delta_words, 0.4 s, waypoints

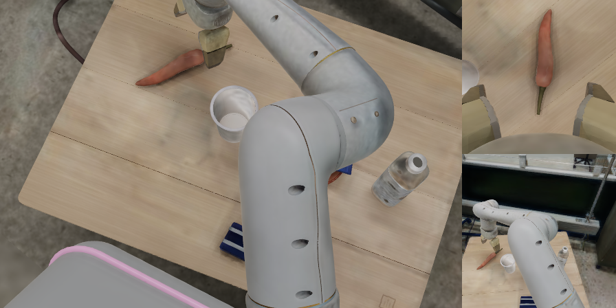R -66 1186 560, -21 97 -11, -49 -1 87, 101. Camera 1310, 0 96 27, 100 0 0

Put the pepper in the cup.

R left 3 down 56 away 7 tipnear 1 cw 3 tipleft 1 open 1
